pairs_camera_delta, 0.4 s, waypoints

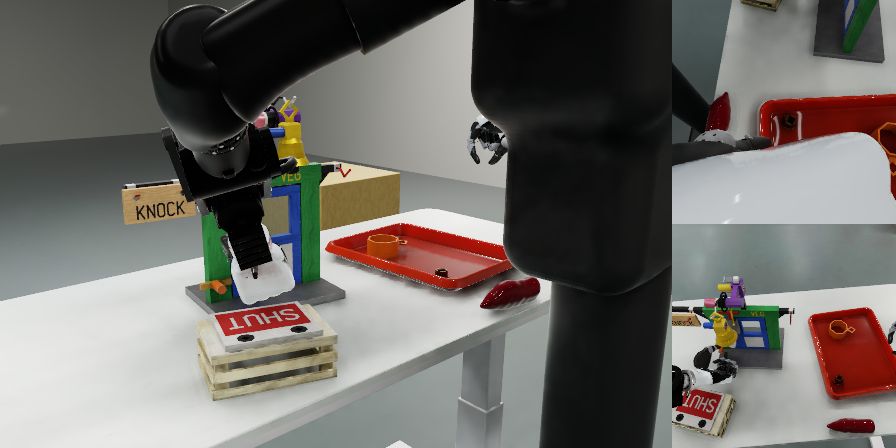R 269 -112 1122, -49 84 -21, -65 -19 73, 22, tips -29 107 192, -37 160 215, -42 112 160, -63 117 152, -84 123 145. L -153 65 955, -51 -13 85, 32 89 33, 30, tips 22 118 189, 24 185 198, 32 129 148, 54 134 141, 75 138 136. Camera 391, 0 -97 -25

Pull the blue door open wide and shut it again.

R: position x=+0 y=+0 z=+0 grip=+4 thumb thumb_x=+0 thumb_y=+1 thumb_z=+0 index index_x=+0 index_y=+0 index_z=+0 | L: position x=+22 y=-4 z=+8 rotation rx=-3.1 ry=+8.9 rz=+22.5 grip=+6 thumb thumb_x=+0 thumb_y=+1 thumb_z=+0 index index_x=+0 index_y=-1 index_z=+0
